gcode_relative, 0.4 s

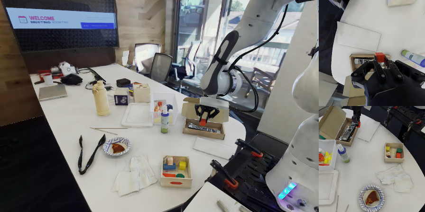R 454 -179 148, 10 4 -99, 79 61 10, 30. Camera 36 527 642, 67 -59 -46, -65 -76 2

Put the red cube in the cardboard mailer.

G91 G1 X25.4 Y-90.3 Z-11.3 A0.0 B0.3 C-2.5 S0.4
